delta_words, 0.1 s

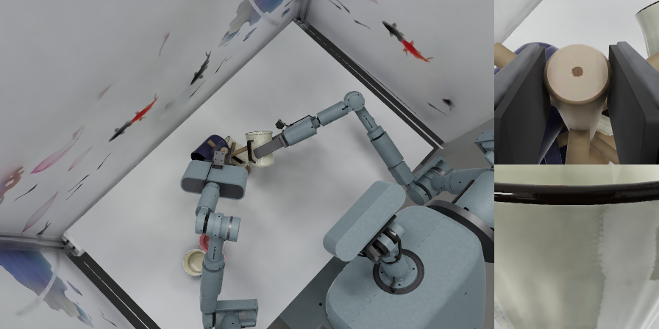R 42 1221 317, -87 31 -38, 15 90 41, 77. L -64 1138 287, 11 72 69, 99 -1 -16, 25. Camera 1443, 0 98 22, 100 0 0

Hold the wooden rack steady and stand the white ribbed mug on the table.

R right 12 up 11 away 4 cw 1 close 7 L right 0 close 6
